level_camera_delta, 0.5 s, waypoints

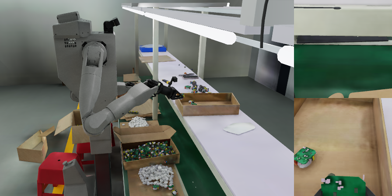R 218 561 1570, 90 39 17, 18 2 -98, 34. L 57 726 2088, 93 34 15, 16 0 -99, 89. Camera 1115, 0 34 94, 100 0 0

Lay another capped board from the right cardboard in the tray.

R565520543495499516492 L500500500500500500499
